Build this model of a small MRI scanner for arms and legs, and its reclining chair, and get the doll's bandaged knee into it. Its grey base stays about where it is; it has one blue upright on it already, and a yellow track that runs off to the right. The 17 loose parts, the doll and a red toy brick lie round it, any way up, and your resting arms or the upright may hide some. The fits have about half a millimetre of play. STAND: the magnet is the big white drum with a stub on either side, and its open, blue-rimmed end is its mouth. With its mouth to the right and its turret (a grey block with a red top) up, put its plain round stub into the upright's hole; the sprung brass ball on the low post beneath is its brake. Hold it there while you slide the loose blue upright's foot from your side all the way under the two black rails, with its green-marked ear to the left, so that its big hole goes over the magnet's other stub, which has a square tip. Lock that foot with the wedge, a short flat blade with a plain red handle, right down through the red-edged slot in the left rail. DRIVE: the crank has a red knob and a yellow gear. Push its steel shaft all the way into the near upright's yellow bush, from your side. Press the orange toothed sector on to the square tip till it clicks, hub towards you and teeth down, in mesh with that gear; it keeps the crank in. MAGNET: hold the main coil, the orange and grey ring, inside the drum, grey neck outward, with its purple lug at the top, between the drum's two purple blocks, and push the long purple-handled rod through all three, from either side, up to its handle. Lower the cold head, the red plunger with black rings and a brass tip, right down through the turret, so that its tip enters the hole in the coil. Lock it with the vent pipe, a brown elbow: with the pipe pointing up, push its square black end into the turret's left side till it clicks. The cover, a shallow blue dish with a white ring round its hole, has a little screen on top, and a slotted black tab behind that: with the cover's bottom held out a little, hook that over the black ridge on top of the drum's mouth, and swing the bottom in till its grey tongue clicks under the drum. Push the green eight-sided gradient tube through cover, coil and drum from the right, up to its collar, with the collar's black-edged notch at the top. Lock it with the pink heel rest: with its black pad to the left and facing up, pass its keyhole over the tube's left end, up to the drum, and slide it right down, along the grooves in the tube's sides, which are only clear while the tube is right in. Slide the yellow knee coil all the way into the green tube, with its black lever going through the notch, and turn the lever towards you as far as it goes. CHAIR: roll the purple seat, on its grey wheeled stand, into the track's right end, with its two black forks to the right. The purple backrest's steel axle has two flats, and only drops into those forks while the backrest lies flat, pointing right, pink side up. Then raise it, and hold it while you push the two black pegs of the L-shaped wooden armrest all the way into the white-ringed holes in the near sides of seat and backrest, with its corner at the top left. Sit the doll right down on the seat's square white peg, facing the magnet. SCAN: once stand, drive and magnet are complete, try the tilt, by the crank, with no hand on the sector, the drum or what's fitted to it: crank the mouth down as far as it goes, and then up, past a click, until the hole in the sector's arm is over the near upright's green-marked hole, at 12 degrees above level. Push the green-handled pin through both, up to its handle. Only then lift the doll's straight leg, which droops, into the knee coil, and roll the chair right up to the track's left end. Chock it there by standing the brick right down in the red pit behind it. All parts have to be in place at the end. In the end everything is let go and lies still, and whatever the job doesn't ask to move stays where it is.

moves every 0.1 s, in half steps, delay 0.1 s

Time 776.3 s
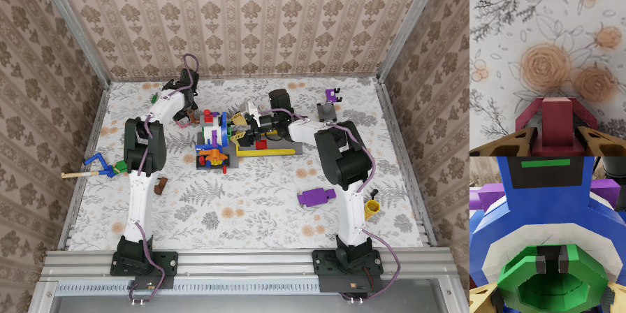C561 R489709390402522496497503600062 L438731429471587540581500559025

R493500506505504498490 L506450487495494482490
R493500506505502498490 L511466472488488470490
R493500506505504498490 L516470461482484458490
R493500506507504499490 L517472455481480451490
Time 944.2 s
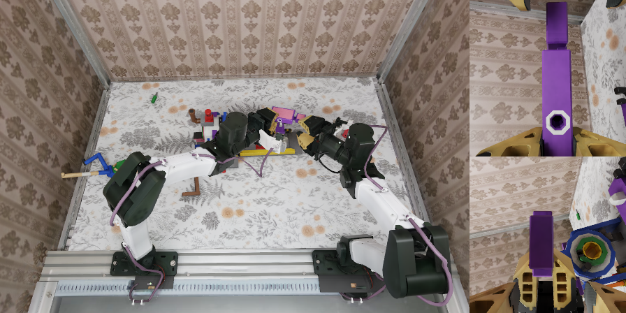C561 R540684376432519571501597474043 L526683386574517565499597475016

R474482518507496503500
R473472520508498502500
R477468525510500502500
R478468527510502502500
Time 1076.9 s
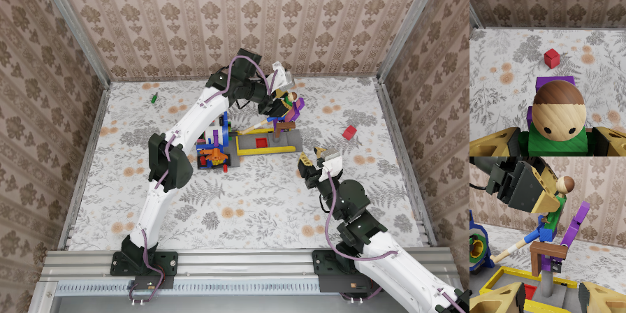C561 R546683355467501594594498533036 L536681396586551506507500400047

L500510500
L498496499
L498494499
L498494499
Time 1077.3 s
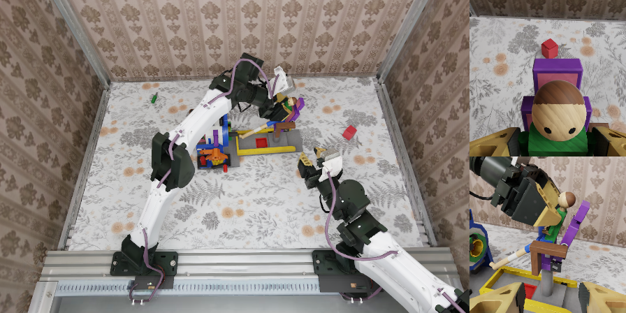C561 R546684355467501594594498533036 L536685396584553505507498400047

L498492499
L498492499
L498488499
L500488500
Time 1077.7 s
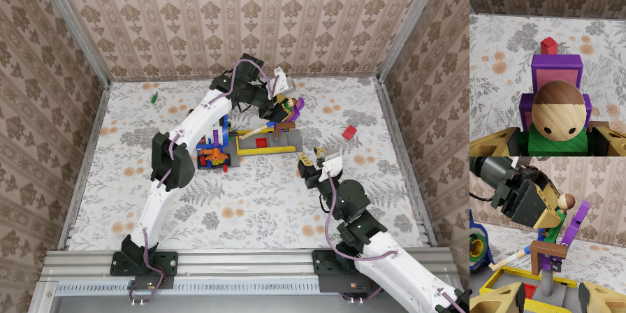C561 R546684355467501594594498533036 L536686396584554505507497400047

L500488500
L500488500
L500492500
L500496500
L500498500
L499494502
L499486502
L498482499
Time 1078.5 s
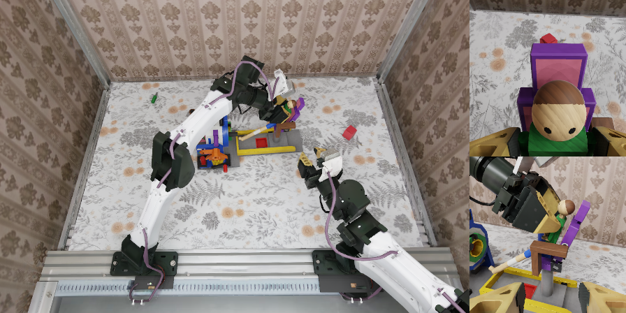C561 R546684355467501594594498533036 L536688396584554504507496400047

L498482499
L498480499
L498478499
L498478499
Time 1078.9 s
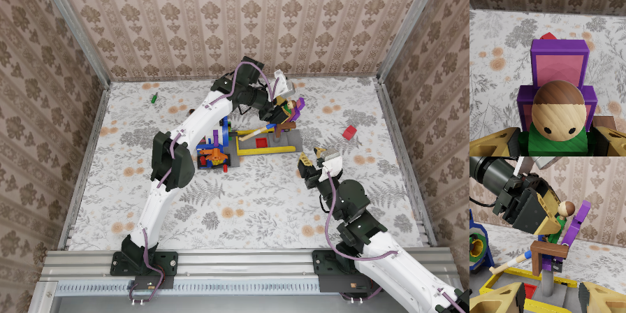C561 R546684355467501594594498533036 L536689396584554504507496400047

L498478499
L498478499
L498480499
L498486499
L500494500
hold
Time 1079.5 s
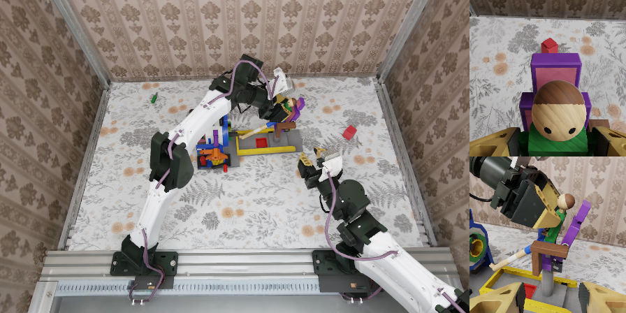C561 R546684355467501594594498533036 L536686396585553505507498400047

L500508500
L500508500
L500508500
hold
